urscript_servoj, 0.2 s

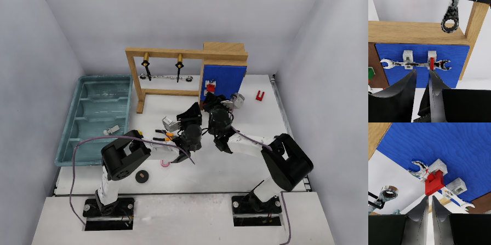R joints 36 90 41 53 43 42, 415 -124 240, 99 -12 6, -4 -71 -71, 6. L joints -61 115 62 53 -68 -91, 370 -58 214, 99 12 0, -1 3 100, 20. Camera -167 10 942, 53 -2 -85, -2 -100 1
servoj([0.6301, 1.5692, 0.7175, 0.9327, 0.7449, 0.7342]) # right
rq_move(240) # right
servoj([-1.0678, 2.0052, 1.0861, 0.9221, -1.1826, -1.5922]) # left
rq_move(201) # left

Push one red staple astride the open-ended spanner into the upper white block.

servoj([0.6161, 1.5692, 0.6995, 0.9573, 0.7315, 0.7297]) # right
rq_move(239) # right
